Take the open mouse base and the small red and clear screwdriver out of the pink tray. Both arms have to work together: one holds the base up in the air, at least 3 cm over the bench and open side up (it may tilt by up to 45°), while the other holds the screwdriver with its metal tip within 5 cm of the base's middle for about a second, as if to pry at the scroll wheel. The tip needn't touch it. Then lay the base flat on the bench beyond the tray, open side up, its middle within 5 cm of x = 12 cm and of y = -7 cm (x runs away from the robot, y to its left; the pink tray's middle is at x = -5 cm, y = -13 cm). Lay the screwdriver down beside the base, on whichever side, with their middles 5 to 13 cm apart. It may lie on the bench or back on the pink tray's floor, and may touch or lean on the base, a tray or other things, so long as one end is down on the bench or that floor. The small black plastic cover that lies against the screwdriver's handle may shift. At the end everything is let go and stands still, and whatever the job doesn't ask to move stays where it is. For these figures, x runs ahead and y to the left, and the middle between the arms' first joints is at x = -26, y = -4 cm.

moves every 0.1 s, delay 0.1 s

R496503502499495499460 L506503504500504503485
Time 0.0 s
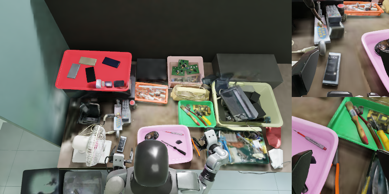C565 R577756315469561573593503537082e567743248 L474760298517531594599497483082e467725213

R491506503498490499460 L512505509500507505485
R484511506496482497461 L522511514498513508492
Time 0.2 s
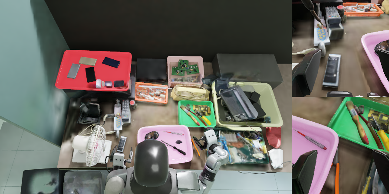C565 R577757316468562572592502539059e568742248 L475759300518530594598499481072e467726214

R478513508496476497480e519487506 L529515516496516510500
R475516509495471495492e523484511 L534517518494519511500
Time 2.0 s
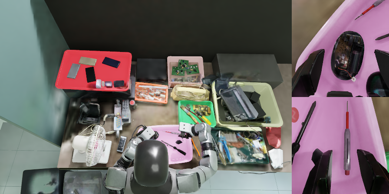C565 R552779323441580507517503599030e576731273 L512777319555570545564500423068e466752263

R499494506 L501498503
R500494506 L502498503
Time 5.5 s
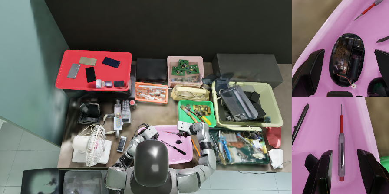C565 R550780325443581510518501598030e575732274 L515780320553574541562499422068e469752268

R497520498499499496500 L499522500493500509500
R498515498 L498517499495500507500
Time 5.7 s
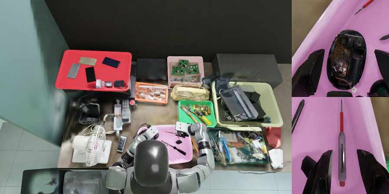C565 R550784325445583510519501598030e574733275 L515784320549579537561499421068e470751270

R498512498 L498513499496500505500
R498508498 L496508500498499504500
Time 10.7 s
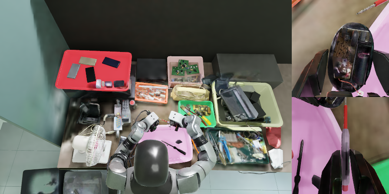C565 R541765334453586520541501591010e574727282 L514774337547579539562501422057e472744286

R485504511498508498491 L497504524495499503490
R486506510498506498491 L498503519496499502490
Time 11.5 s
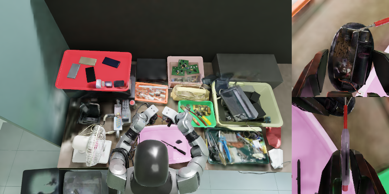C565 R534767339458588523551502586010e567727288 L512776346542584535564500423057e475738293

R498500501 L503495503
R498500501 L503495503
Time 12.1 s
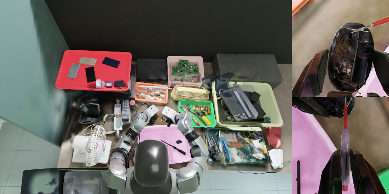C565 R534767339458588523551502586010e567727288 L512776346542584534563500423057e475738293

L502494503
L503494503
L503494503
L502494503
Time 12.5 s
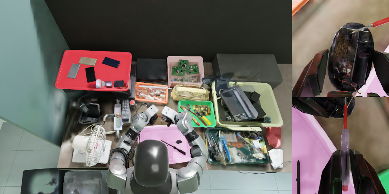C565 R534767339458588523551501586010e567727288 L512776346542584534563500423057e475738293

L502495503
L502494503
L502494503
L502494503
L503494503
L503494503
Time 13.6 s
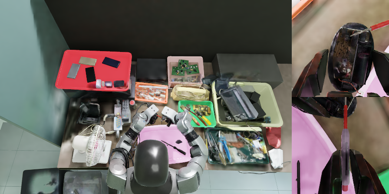C565 R534767339458588523551501586010e567727288 L513775346542584535563500423057e475737294

L501498501
L501498501
L501498501
L501498501
L500498501
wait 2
R503500508501504501491 L502502503500499500490
R505501516502508502491 L504505506500497499490
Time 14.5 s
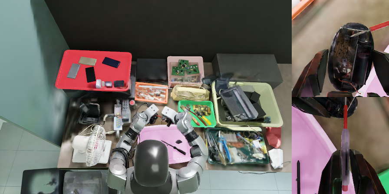C565 R534767339458588523551501586010e566727288 L513775346543583535563499423057e475737294

R508507525502511504491 L504511509500496500490
R510513528503512504491 L503516510501495500490
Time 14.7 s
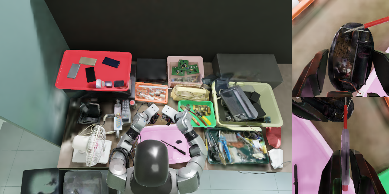C565 R534767342458587526555501584010e565728289 L514776347543583535564498424057e476737294

R510523524502511504491 L502519509501495501490
R510530520502510503491 L502521508501496501490
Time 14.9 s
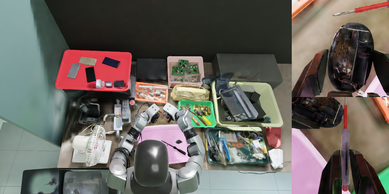C565 R536770347458586530560501580010e563728290 L515779348543583536566498425057e478737294

R507534514502507502491 L500522507500497501490
R505536510502505501491 L499520506
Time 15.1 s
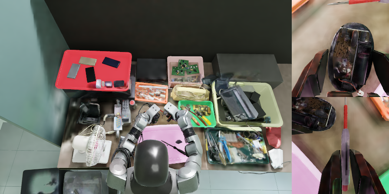C565 R537775349459585533565502576010e560729290 L516782349542583537568498427057e480737294

R504532506 L498517504
R502527504 L499514502
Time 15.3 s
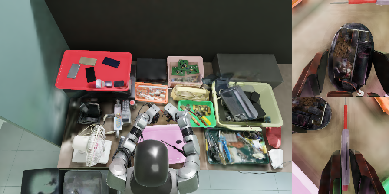C565 R537782351459584535567501574010e558730291 L516786350542583537569497428057e481736294

R503519502 L499509502
R502513500 L500506501
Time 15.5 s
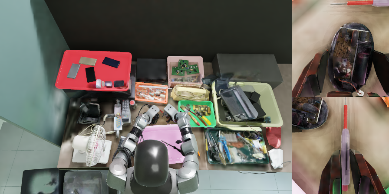C565 R538786352459584536567501574010e556729292 L516788350542583537569498428057e481736294

R502507500 L500503501
R501503500 L500502500
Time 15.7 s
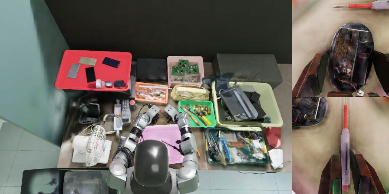C565 R538788352460584536567501574010e555729293 L516788350542583538569498428057e481736294

L499503499
R500502499 L499503499
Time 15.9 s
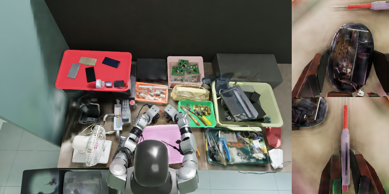C565 R538788352459584536567501574010e554729293 L516788351542583538569498428057e481736294

R500502499 L499502499
R501502499 L499502499
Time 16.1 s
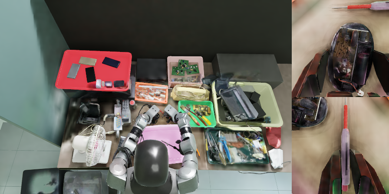C565 R538788352459584536567501574010e554729293 L516788351542582538569498428057e482736294

R501502499 L499503499
R500502499 L499503499
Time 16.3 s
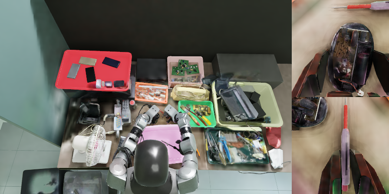C565 R538788352459584536567501574010e554729293 L516788351542582538569498428057e482736294

R500502498 L499502499
R500502498 L499502498
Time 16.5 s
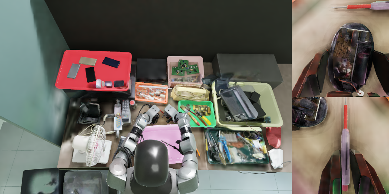C565 R538788352459584536567501574010e554729293 L516788351542582538569498428057e482736294

R500501498 L498503498
R501502498 L499503499
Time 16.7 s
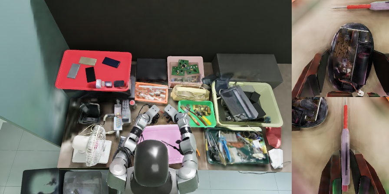C565 R538788352459584536567500574010e554729293 L516788351542583538569498428057e482736294

R501502498 L499502499
R502503498 L499502499
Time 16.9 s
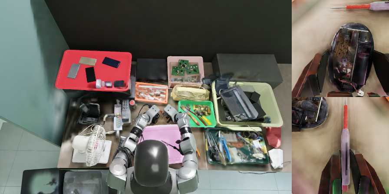C565 R538788352459584536567500574010e554729293 L516788351542583538569498428057e482736294

R502502498499500500521 L498503499500500502516
R502502499499500500521 L498502499500500502516
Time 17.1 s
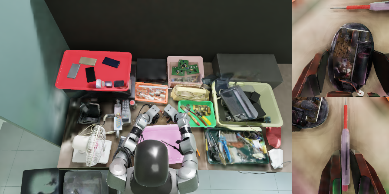C565 R538788352459584536567501574012e554729293 L516788351542583538569498428058e482736294

R501502499499500500516 L498503499500500502514
L499502499
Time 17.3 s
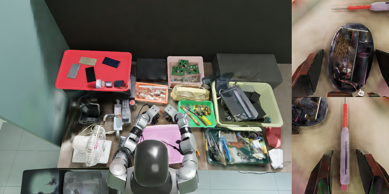C565 R538788352460584536568501574028e554729293 L516788351542583538569498428071e482736294

L498502499
L498502499
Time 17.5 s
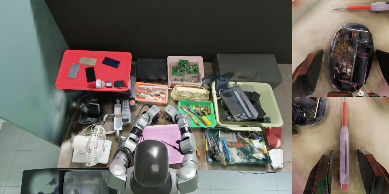C565 R539788352460584536568501574029e554728293 L516788351542583538569498428072e482736294

L498502499
R500488499 L497490498501500501500
R501476498501499501500 L496479497
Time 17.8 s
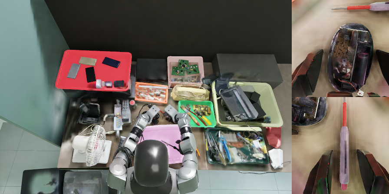C565 R539788352460584536568501574029e555729293 L516788351542583538569498428072e482736294

R506464494504499503500 L493466493504500498500
R508459490505499506500 L489462488505500496500
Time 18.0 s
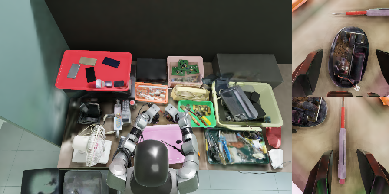C565 R540784352460584537567500574029e558730291 L516783350542582539570498428072e480737293

R512462488506500509500 L486466485507501494500
R510468488507500511500 L488471484508501494500
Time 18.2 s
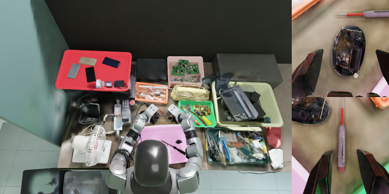C565 R542778349457582539567499574029e563731287 L513777349544579542570498429072e476740291

R507481492505501508500 L493484488505501496500
R503489497503501504500 L498492494503501498500
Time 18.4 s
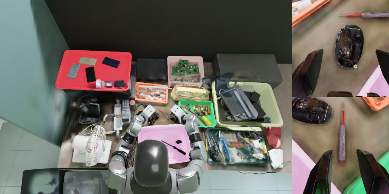C565 R544773347453578542567500575029e567732283 L511773346547576545570499428072e473742289

R501495500 L499499498
R503499499 L498503498
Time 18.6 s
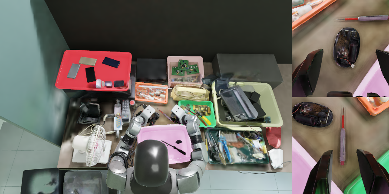C565 R543771347451576543566500575029e568732282 L511771346549574547569500428072e472743288

R504500499 L499503498
R504500499 L499503498
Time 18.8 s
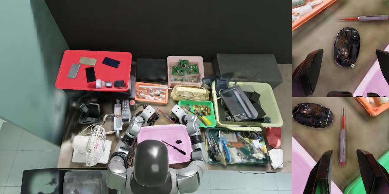C565 R543771347451576543566500575029e568732282 L511771346549574547569500428072e472743288

R504500499 L499503498
R504500499 L498503498
R504500499 L498503498
R503501499 L498504498
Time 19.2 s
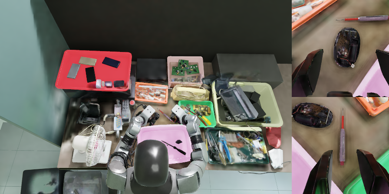C565 R543771347451576543567500574029e568732282 L511771346549574547569500428072e472743288

R502501499 L499504498
L499504498
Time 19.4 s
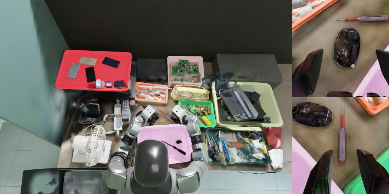C565 R544771347451576544567500574029e568732282 L511771346549574547569500428072e472743288

L499504498
L498504498
L498504498
L499503498
L499503499
L499503499
L499503499
L499503499
L499503499
L499502499
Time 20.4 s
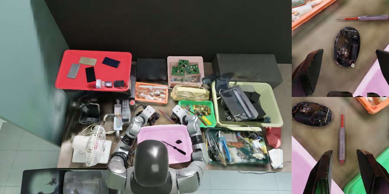C565 R544771347451576544567501574029e568732282 L511771346549574547569500428072e472743288

L499502499
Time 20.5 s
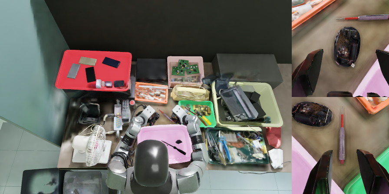C565 R544771347451576544567501574029e568732282 L511771346549574547569500428072e472743287

done
